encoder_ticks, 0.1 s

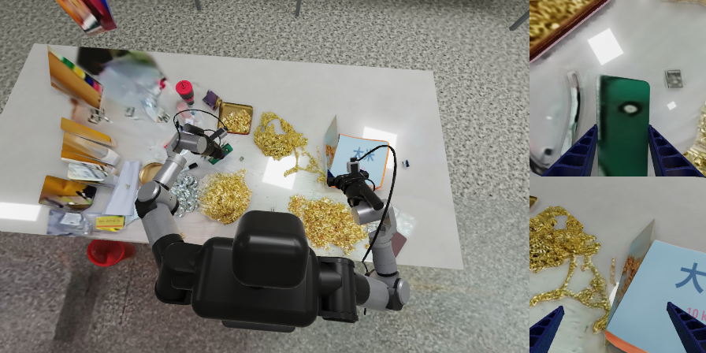R joints 2 -49 -13 -128 -51 59 -85, 438 -317 207, 79 22 -57, 27 -96 0, 103. L joints -57 48 -44 -57 80 60 119, 535 231 64, 31 -33 -89, -66 -75 5, 48. Camera 58 -12 1209, 30 2 -95, 8 -100 1
2067,1490,1902,596,1471,2723,1086,103,1400,2589,1553,1397,2960,2728,3397,48

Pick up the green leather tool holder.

2067,1490,1902,596,1471,2723,1086,103,1383,2617,1548,1320,2934,2761,3277,4
